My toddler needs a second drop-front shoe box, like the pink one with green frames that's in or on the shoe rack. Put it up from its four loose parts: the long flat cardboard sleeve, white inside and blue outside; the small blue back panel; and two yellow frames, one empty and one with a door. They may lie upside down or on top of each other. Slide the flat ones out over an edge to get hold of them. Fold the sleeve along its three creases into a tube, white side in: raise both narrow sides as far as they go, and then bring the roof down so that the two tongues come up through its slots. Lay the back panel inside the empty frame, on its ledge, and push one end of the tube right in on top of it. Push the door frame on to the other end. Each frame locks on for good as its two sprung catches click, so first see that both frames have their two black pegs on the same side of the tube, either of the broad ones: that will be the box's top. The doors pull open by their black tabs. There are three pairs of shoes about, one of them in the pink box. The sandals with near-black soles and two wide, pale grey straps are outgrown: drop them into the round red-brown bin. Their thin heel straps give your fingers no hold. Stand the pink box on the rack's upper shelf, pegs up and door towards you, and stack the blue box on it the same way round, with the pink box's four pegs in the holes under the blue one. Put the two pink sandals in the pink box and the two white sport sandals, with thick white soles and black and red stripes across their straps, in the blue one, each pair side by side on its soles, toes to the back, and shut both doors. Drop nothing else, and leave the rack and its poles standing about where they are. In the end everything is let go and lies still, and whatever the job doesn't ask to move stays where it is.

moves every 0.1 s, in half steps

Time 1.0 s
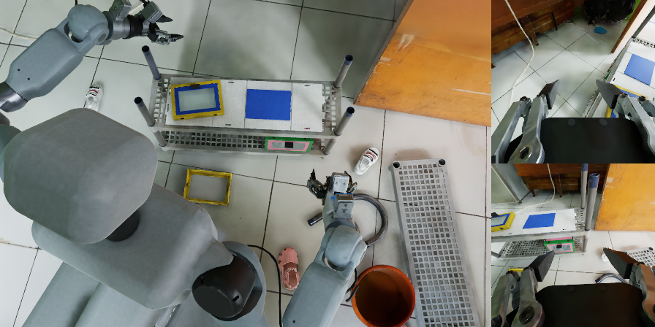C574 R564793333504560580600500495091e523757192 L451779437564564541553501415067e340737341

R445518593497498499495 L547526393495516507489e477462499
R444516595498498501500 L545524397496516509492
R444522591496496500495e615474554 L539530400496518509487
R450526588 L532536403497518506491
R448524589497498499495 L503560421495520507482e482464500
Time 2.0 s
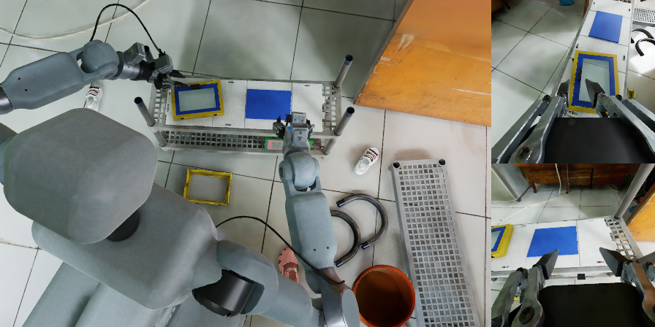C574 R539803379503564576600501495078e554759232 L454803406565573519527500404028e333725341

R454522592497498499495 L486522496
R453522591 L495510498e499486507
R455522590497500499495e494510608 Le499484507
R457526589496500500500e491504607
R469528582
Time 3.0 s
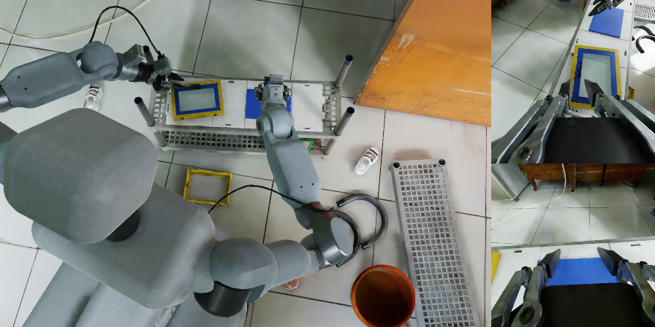C574 R525815412503566575600501496072e553760270 L453805405565574518527499404026e333723342

R504508507 Le499488507
Re505492509
Re506492506
hold
hold
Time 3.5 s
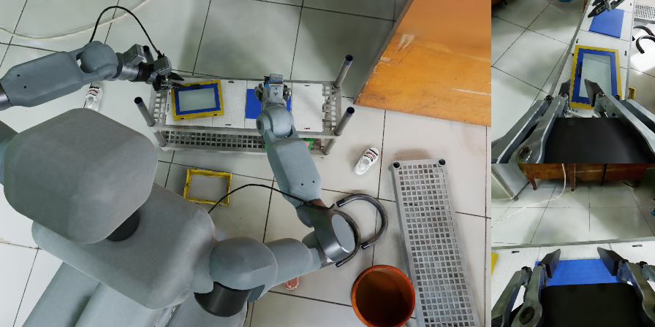C574 R525816412503566575600500496072e554758271 L453805405565574518527500404026e333722342

hold
R504504498
R503508496
R503510496e517482507
R500510496e522476511
R504506500
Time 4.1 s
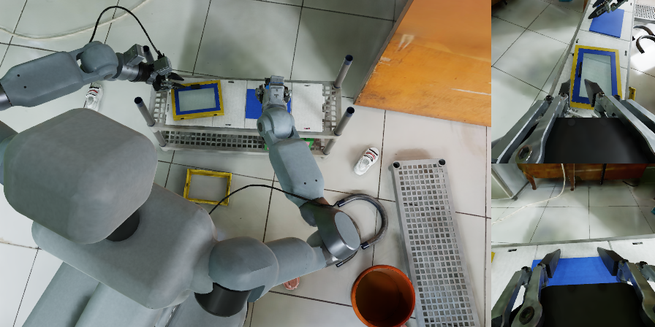C574 R526817412503566575600501496072e557755272 L453805405565574518527500404026e333722342

R500506500
R497506499
R497504499e514480513
R496506500e517476516
R500500500500500500500
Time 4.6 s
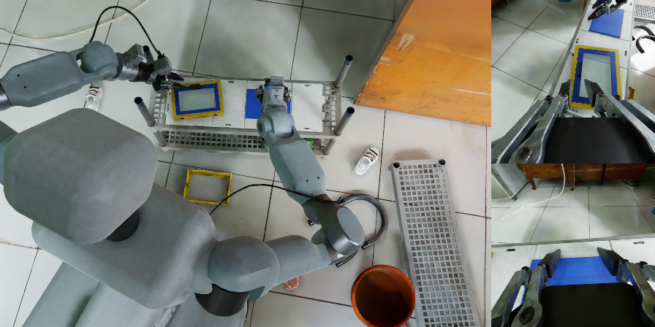C574 R526818412503566575600501496072e559752273 L453805405565574518527500404026e333722343

R500500500
hold
hold
L516510500
R500498500 L532522501
R500498491499500498500 L536526504
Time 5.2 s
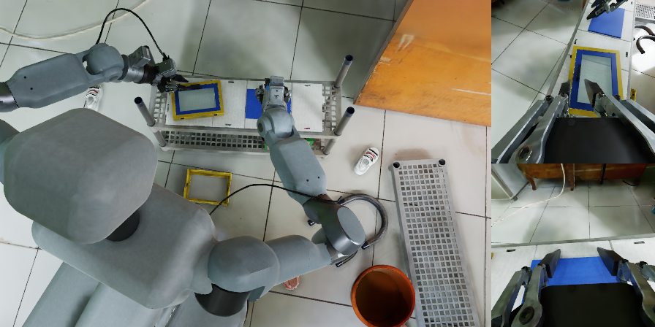C574 R526818412503566575600501495072e560752273 L457808405565574517527499404026e336726344

R500500484e515482499 L529526507
R498500479499502498500e516482496 L524524510
R499498478499504498500 L521522509
R496500475500506500500 L509512509e509498513
R498500471500510500500 L500504504e501486511
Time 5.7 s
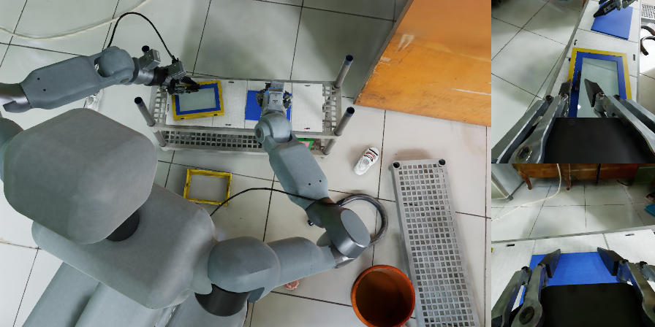C574 R527817407507566574600499491072e562750271 L462813406565574517527499404026e340731346

R497502470500512500500 L495502503501500502474
R495502469498510501500 L497502504501500502474
R495504469498510501500e503500489 L499500503500500500484
R496504468498510501500e503500489 L498502501
R495504469500510500500
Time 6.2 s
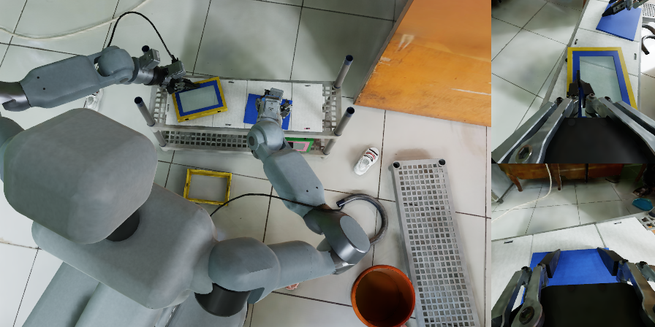C574 R528817400515566573598499480072e562752268 L462813407565574518527500404005e340730347

R495504469500510500500
R493506479 Le498484508
R494506480498504501500 Le498484508
R496504480498506501500
R495504478498508501500
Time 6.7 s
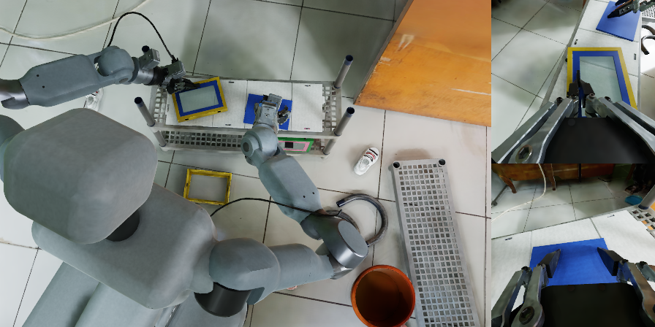C574 R528817395520566572596499474072e561753265 L462813406565574517527499404005e340728348

R495504487
R493506490
R493506488501504502500
R493504483
R495504482498504501500 Le499488507
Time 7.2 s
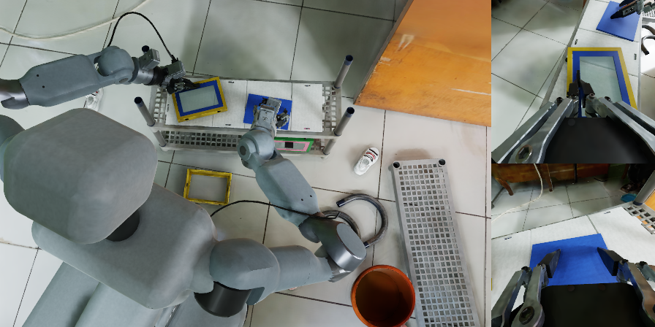C574 R527817392523566572595500470072e560755264 L462813407565574518527499404005e340728348

R497504486 Le499486507
R495504491
R495504496
R495504496
R495504496
R496504497
R496504497
R496504497
R496504497
R496504497
R496504497
R496504497
R496504497
R498504496
R497492495498494496500
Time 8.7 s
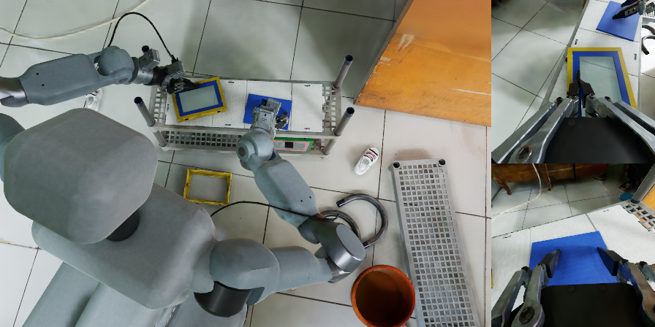C574 R527817391523567571595499470072e561754263 L462813407565574518527499404005e340727349

R497480490498488492500
R497474486498478488500
R499468485500468482500
R500472482499462478500
R498478479498458476500
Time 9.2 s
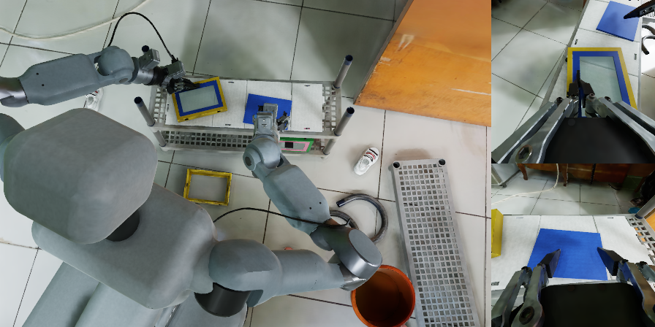C574 R526814386514567573599485495072e568746259 L462813407565574518527499404005e340727349

R497480477496458475505
R499480478496458475505
R499480480498458476506e538428495
R502482478498460476500e535428497
R500486479499458473505
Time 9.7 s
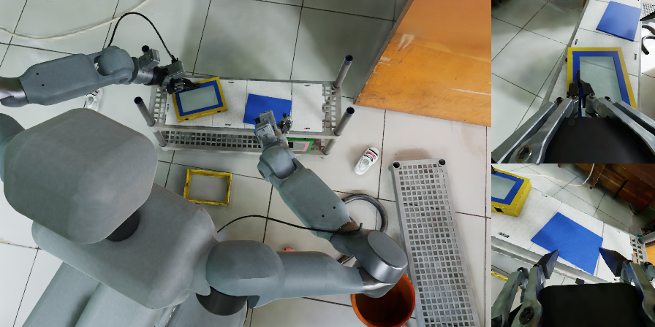C574 R525811379500568573588465533078e577730256 L462813407565574518527499404005e340727349

R499490480498458471500
R500496479498460471505
R501498486501462472500
R503504485503464471506
R504508486504464469505
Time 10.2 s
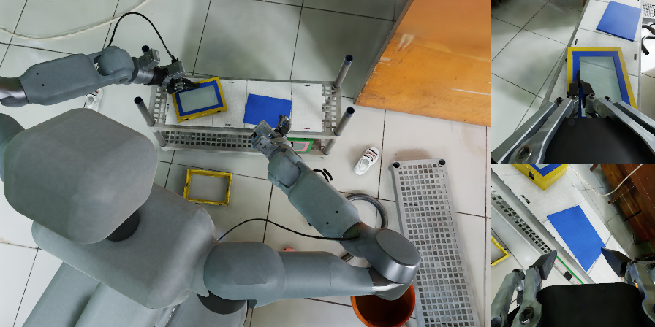C574 R524812374492569572559446559085e580721255 L462813407565574518527499404005e340727349

R504512491504464469506
R504512495503466471500
R504514498504466473505
R503514501506468474500
R504516503506470477505
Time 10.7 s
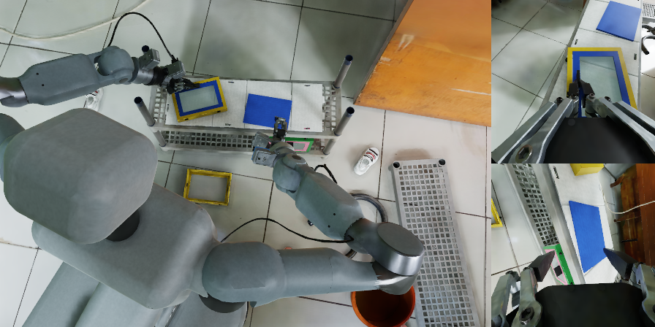C574 R524817372487569571524433570092e581716258 L462813407565574518527499404005e340727349

R502518504506472477500
R503516505506472477500
R500518504505470479500
R503516510507472478500
R507518512507474478500
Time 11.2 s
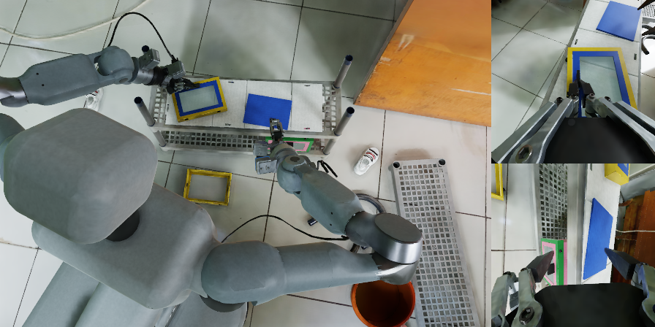C574 R524822372482569570492428569095e581715264 L462813407565574518527499404005e340727349

R503518530503482485505
R507516546502488487505
R506508545503492494500
R510508531e493516513
R509506520e496516505
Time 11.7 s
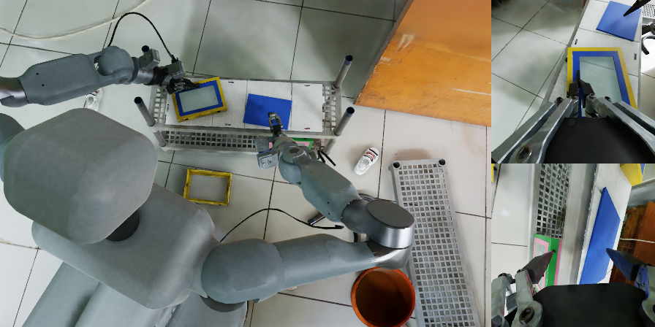C574 R524827379481570569482428567099e579716270 L462813407565574518527499404005e340727349

R502504517
R499498512
R502494508
R500494504
R500494504
R500494504
R500494504
R500494504
R500496504
R502496504
R501498502
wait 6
R501500502
R501504502
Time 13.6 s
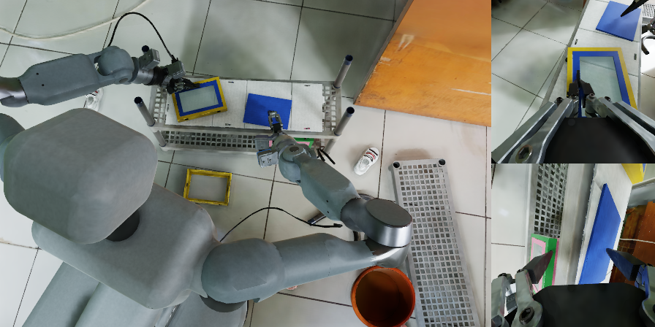C574 R524827381481569570482428567099e579718271 L462813407565574518527499404005e340727349

R501508502
R499512498
R498510496
R498508496
R498506496
R498506496
R498508496
R498508496
R498508483
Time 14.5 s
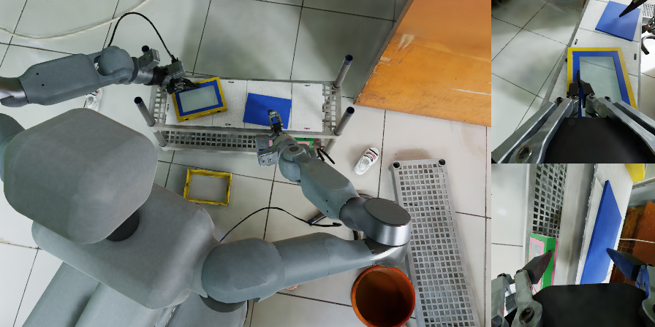C574 R525828382481569570482427566100e578718271 L462813407565574518527499404005e340727349

R498506471
R498508462
R495510462
R495512473
R496512475
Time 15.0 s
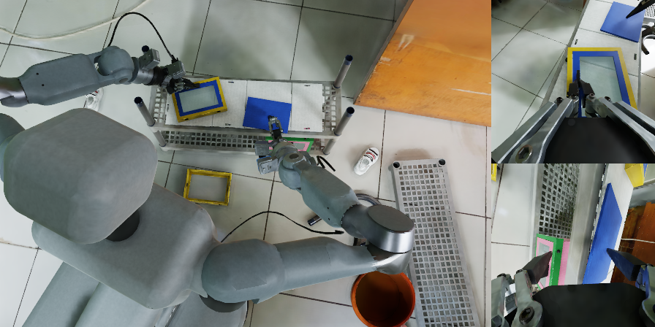C574 R524828377481568571482427566100e580718268 L462813407565574518527499404005e340727349

R497510472
R497510470
R497512477
R499512480
R498510479
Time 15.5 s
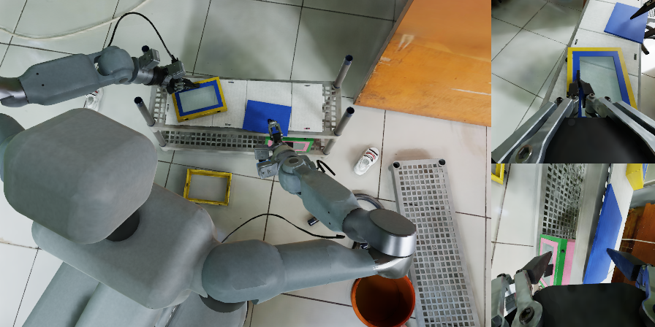C574 R524828373481568571482427566100e580717265 L462813407565574518527499404005e340727349

R498510476
R498510476e502508483
R498512476e500508484
R497512481
R498510488
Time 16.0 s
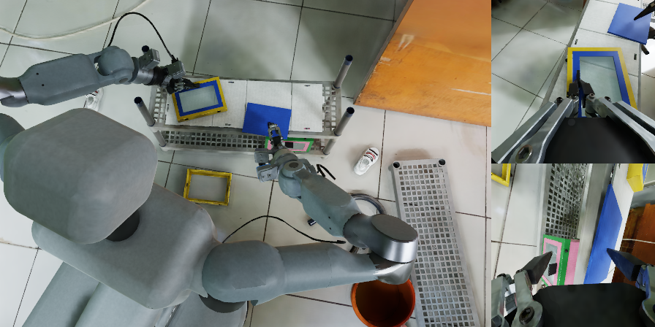C574 R524828371481568571482427566100e580718263 L462813407565574518527499404005e340727349

R498510488
R498510488
R500500500500500500500
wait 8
R499504498
R499504498
R499504498
R501504493
R500504487
R500504482
R499504480
R499508485
R497508486
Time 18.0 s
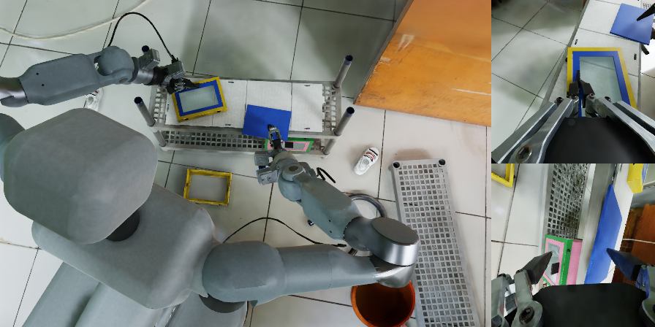C574 R524828369481568571482426565100e581718261 L462813407565574518527499404005e340727349

R498508483
R500508482
R500508487
R499506489
R499506489
R500506491
R500506491
R500506491
R500508491
R500508491
R500500500500500500500
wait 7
R501492497505498502494 L503480501
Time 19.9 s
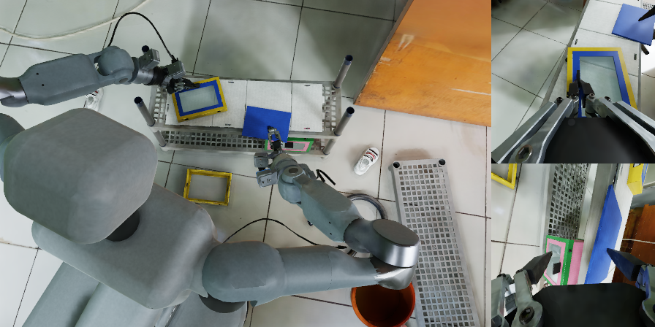C574 R524828368481567572482426564100e581717260 L462813406565574517527499404005e340726349

R504484495510494506495 L505462502
R511482494516492509486 L519440492
R516482496524490510489 L532420483504504495496
R518488491526488511481 L543422457504508495496
R521492489527488513487 L545430440503510496496
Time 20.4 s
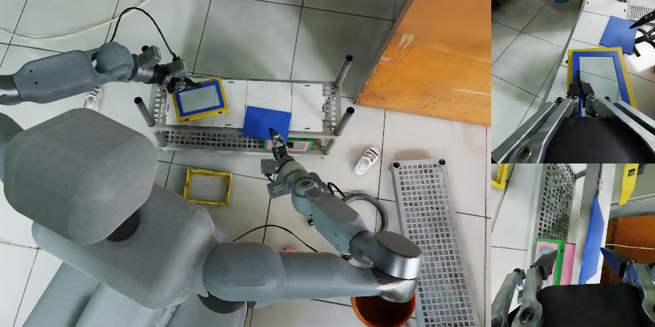C574 R525823366467549580484413547080e581718254 L465802399564575515525499403005e338723349

R525494491527488513480 L549438417503514496496
R526496493526488511486 L545444410504514495496e496478505
R525496496526486511480 L534460402503516496496e492474502
R522494495527486513487 L522474397501516497496
R528496497527488513481e483546511 L502496402501514497496
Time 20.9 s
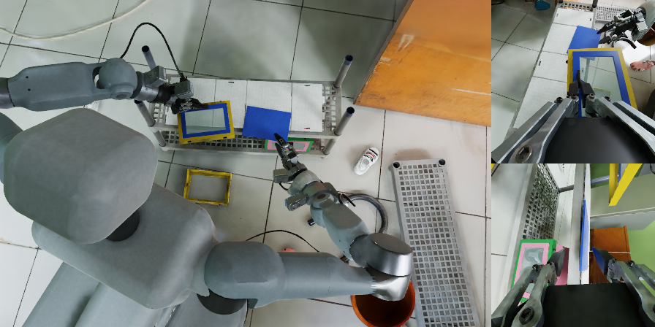C574 R528819364451523584492403522052e579725255 L471794376566575509513500401005e336719348

R527496499526488511487e479550516 L484516402501514497496
R527494504526490511479 L464538411501512497496
R523494506524490510485 L455546420499512498496
R516500509517492507480 L447556426497510499496
R511500512511496503487 L447556431499508498496
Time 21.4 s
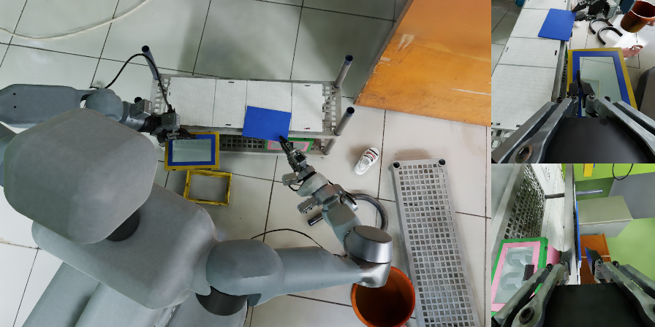C574 R532818365442502581500400502023e574736261 L460806356567574502503500400005e329711341

R506498511505498502492 L444558433500508500496
R503498505 L444558433499508498496
R502496504 L445560434497508499496
R500496500 L442564438498506501496
R498496501502500499489 L442564451
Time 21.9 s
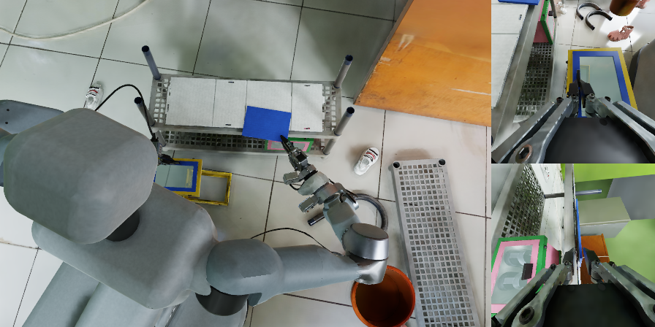C574 R532818366441501581500400501017e573737262 L446822340567574498496500400005e327707338

R499496503502500499489 L438568460500504500496
R501496502500500500485 L437576488500500500496
R501496502501500502492e499504489 L439580512
Re499506489 L437580536
L436578546
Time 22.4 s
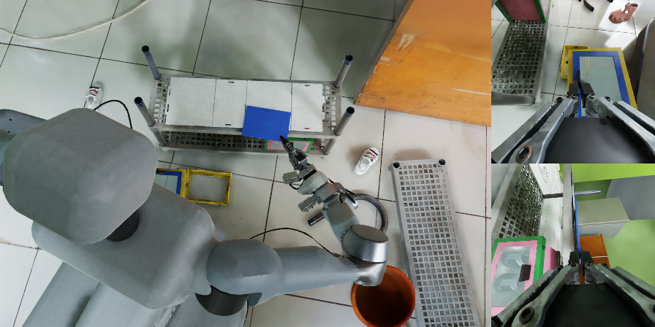C574 R532818366441499581501400500004e572738261 L430842339567574497496499400005e327711338

L434574555
L434570555500502500496
L439572555500504500496
L445572554503504501496
L469560539
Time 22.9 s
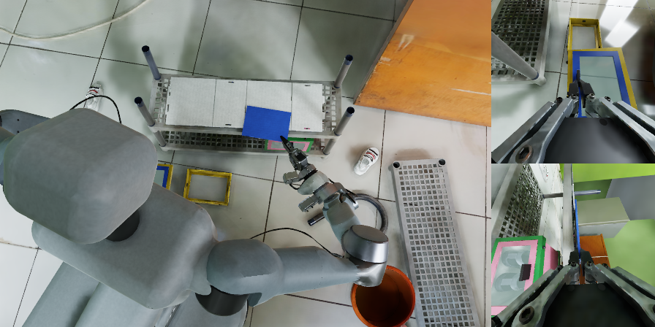C574 R532818366441500581501400500004e572738261 L415860350566575494493499400005e330721339

L490548524
L506530511
L504520507
L503508505
L506500503
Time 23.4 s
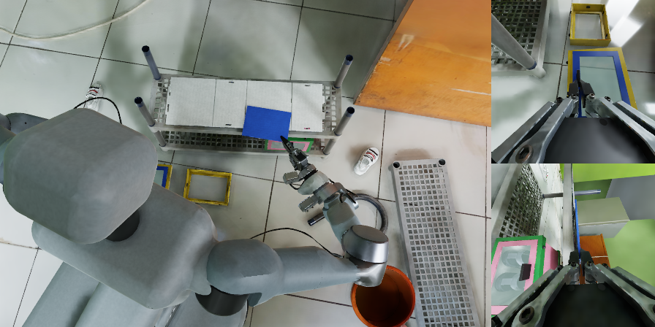C574 R532818366441500581501400500004e572738261 L413867351566575495493499400005e332727339

L509494504
L509494504
L507494505
L507494505
L507494505
L507494505
L507494505
L505496504
L504498503
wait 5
R497492486 L501512502
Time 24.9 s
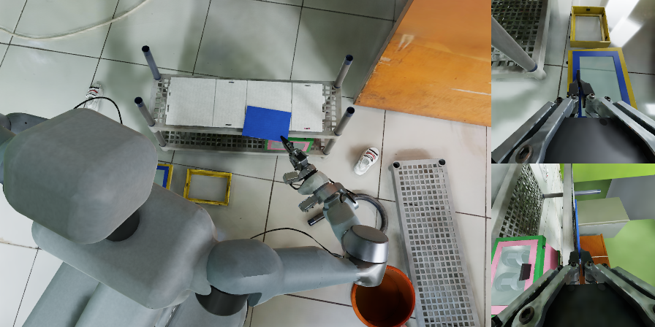C574 R532818365441500581500400500004e573738260 L414867351567574495493499400005e333727339

R497484472 L501524502
R479476452500496500497 L498534501
R461470444501492502497 L496536500
R444472433501490502497 L494534497
R433478429502488499497e509484452 L493530495
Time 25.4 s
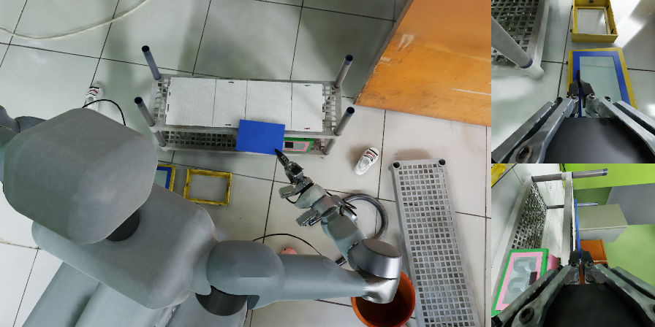C574 R525814351437502578498400501004e576732252 L415874352567574495493500400005e336733339

R426500433501488497497e501498459 L491522496
R427516444501492497497 L493516495
R428538454502494495497 L493508495
R430556462502496490497 L494506494
R431572469501496488497 L494504494498500501514
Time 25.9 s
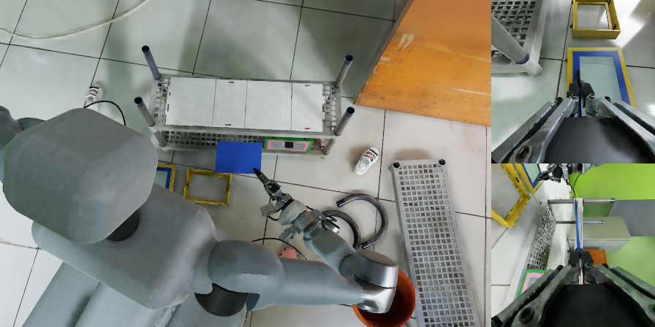C574 R508824338433507574490400500004e574736248 L415876352567574495493500400006e337735339

R436576473498498488497 L494502494
R439578476498498488497 L494502494500500500511
R437576475501498488497e465554498 L495500496
R439576476501500488497e460556494 L493502495498500501509
R445574477499504489497 L494502497498500501509
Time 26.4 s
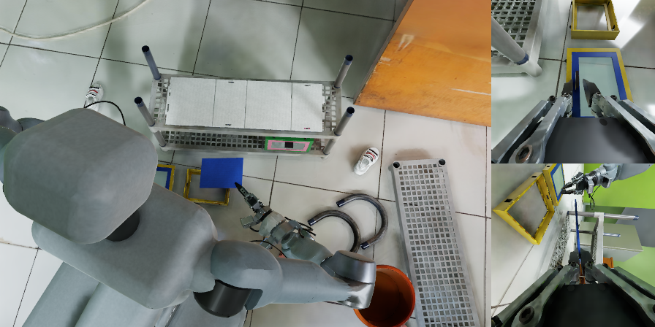C574 R494844332434516574478402501004e566749249 L415876352567574495493499400022e336735339

R446570479500506491497 L492498498501500502506
R446568479500506491497 L490492498
R457558482501506493497 L478480498
R466546487500506496497 L471468497
R477530492 L467460497
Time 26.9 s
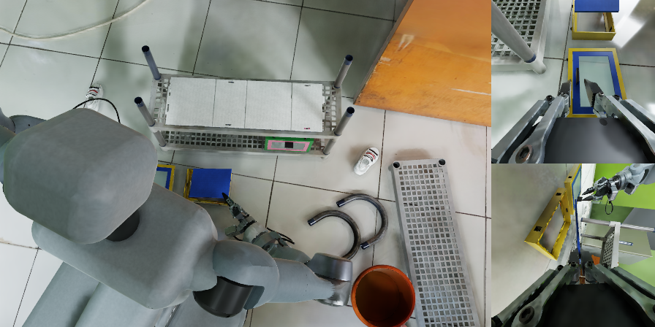C574 R483860326439521576472404503004e557759249 L411870353567574496493500400025e334729338

R482520496501504497497 L473458496
R492508502 L473454496
R493500504 L473450496
R498496505 L475456495
R499494507 L481464494
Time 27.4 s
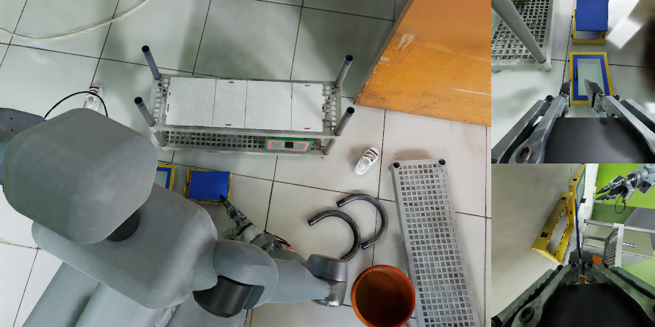C574 R481862325440522577470405504004e555761249 L404859353567574496493500400025e329718338

R498494508 L487474493497500499505
R497494506 L489482497497500499505
R497494506 L494492497
R497494506 L495498498
R497494506 L496500497
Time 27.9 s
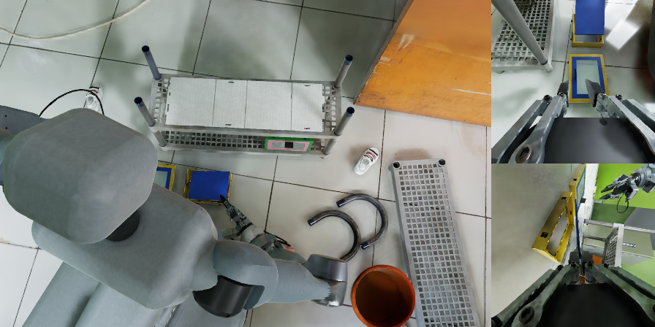C574 R481862325440522577470405504004e555761249 L403856353567574495493499400029e328715338

R497494506 L496502497
R498494505 L496502497
R500496504 L496502497
R500498504 L496502497
L496502497
L496502497
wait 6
R497508499
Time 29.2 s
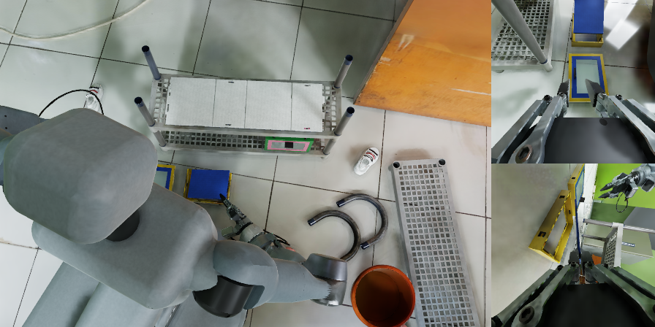C574 R481862326440521577471404503004e554762249 L403856353567574495493499400029e328714338

R496518500
R495526498
R498530496498500501497
R500528496
R503524496500500500497
